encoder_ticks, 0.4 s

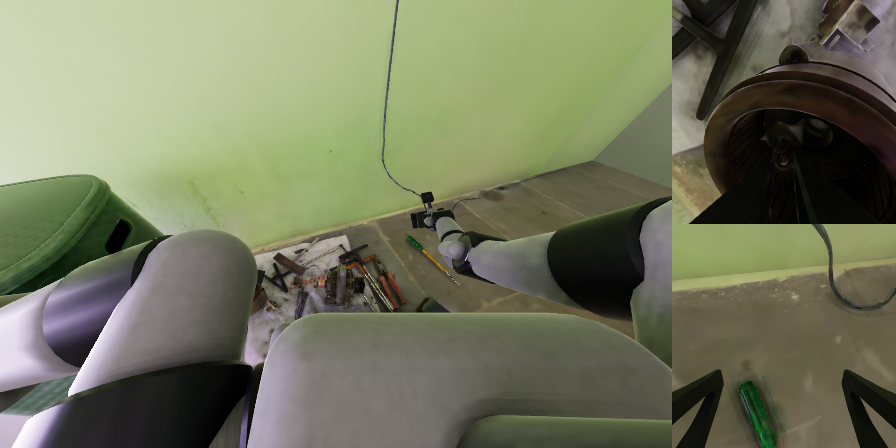R joints -28 0 24 -41 -27 18 -14, 688 -339 154, 73 -13 -67, 3 -98 22, 89. L joints -3 77 -31 -100 -18 3 -43, 384 402 95, 12 -7 -99, -99 1 -12, 14. Torso joints 14. Base. Camera 61 61 750, 70 0 -71, 0 -100 0
1724,2043,2323,1582,1745,2249,1886,89,2012,2929,1695,910,1846,2086,1561,14,14,0,0,2048

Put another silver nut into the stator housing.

1724,2043,2323,1582,1745,2249,1886,89,2020,2900,1704,941,1825,2073,1561,8,14,0,0,2048
